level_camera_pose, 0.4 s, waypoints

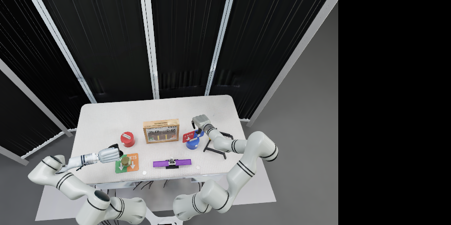R 146 1039 556, -38 91 -18, -35 4 93, 18, tips -15 98 107, -32 116 133, -29 87 77, -41 86 60, -60 81 54. L -324 1070 445, 7 85 52, 99 -1 -13, 0, tips 12 98 100, 39 103 132, 36 84 80, 49 85 63, 64 81 53. Camera 1233, -1 83 55, 100 1 0
R537760389462591482465504593018t500500500i500500500m500500500r500500500l500500500 L419767361507585552599499487000t500500500i500500500m500500500r500500500l500500500

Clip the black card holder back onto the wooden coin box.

R549753392464592488479505598028t500500501i500502501 Li500499500
